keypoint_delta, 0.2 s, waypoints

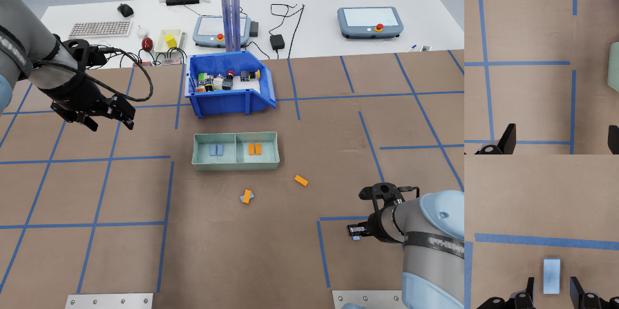R 334 658 52, 0 100 -1, 100 0 7, 40. L -314 421 276, 0 100 0, 100 0 0, 89. Camera 696, -5 91 42, 100 5 0

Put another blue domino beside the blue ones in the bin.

R501501499504500501495500500 L500500500506501500497501500
